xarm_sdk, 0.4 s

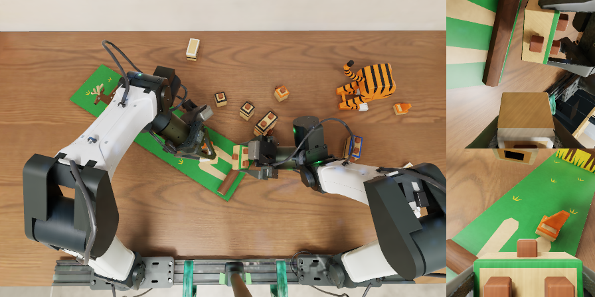R 279 -23 86, 14 90 -40, 98 -6 21, 63. L 266 68 148, -30 -61 -73, -14 -73 67, 31. Camera 65 33 784, 33 -1 -95, -1 -100 0
right.set_servo_cartesian([279.2, -22.7, 85.9, 152.4, -62.9, 111.4])
right.set_gripper_position(582)
left.set_servo_cartesian([266.0, 67.8, 147.9, 137.5, 7.5, -17.6])
left.set_gripper_position(286)

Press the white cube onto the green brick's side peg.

right.set_servo_cartesian([261.7, 9.9, 98.5, 157.6, -66.3, 109.6])
right.set_gripper_position(209)
left.set_servo_cartesian([266.0, 67.6, 147.9, 137.5, 7.4, -17.7])
left.set_gripper_position(0)
